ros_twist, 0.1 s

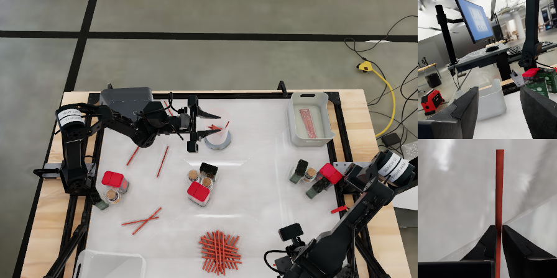R -238 -234 73, 6 4 -100, 94 32 7, 4. L 144 -8 198, -4 -99 10, -95 0 -32, 34. Camera -305 13 1049, 42 0 -91, 0 -100 -1

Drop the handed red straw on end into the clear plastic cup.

right_twist: {linear: {x: 0.079, y: 0.043, z: 0.100}, angular: {x: 0.12, y: -0.14, z: 0.36}}
right_gripper: {position: 0.000}
left_twist: {linear: {x: -0.066, y: -0.004, z: 0.008}, angular: {x: -0.02, y: -0.34, z: 0.05}}
left_gripper: {position: 0.034}
